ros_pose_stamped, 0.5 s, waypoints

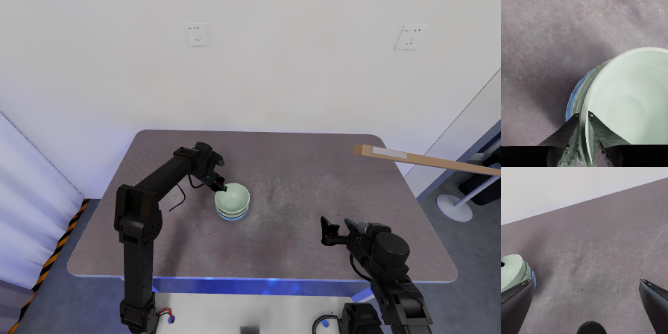R 239 -247 237, 90 28 -34, 15 -92 -36, 89. L 441 117 101, 14 -47 -87, -70 -67 26, 6. Camera -74 11 822, 66 0 -75, 2 -100 2
right_pose: {position: {x: 0.2385, y: -0.2468, z: 0.2369}, orientation: {x: -0.819, y: 0.038, z: -0.537, w: 0.198}}
right_gripper: {position: 0.0886}
left_pose: {position: {x: 0.4407, y: 0.1175, z: 0.1007}, orientation: {x: 0.901, y: -0.352, z: 0.155, w: 0.203}}
left_gripper: {position: 0.0063}

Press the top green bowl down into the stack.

right_pose: {position: {x: 0.2385, y: -0.2468, z: 0.2370}, orientation: {x: -0.819, y: 0.038, z: -0.537, w: 0.198}}
left_pose: {position: {x: 0.4430, y: 0.1200, z: 0.0920}, orientation: {x: 0.903, y: -0.349, z: 0.156, w: 0.196}}
left_gripper: {position: 0.0322}
